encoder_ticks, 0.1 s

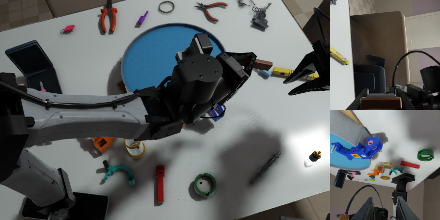R joints 1 96 83 -85 -43 62, 271 -183 200, -12 67 -73, -91 -36 -19, 24. L joints -59 91 52 26 -20 -83, 297 -82 236, 76 -61 -22, 4 -29 96, 26. Camera -88 -1 737, 46 12 -88, 13 -99 -7
2054,3144,2988,1082,1562,2748,24,1375,3088,2644,2340,1822,1105,26

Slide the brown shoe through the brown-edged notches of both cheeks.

2027,3185,3005,1065,1517,2778,23,1302,3156,2619,2435,1675,1116,13
